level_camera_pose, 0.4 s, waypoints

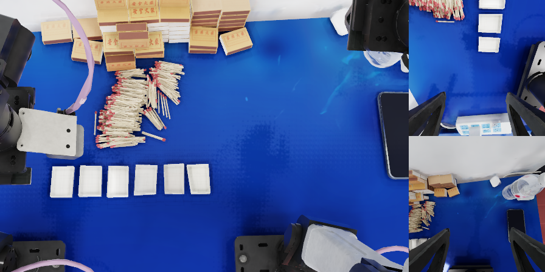R 269 541 284, -1 89 46, 100 1 0, 70. L -187 703 156, 0 100 0, 3 0 -100, 73. Camera 852, 10 97 24, 99 -10 0
R567635321499589546600501500070 L453676289500600500503500400073

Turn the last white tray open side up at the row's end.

L448667292499600500503500400075
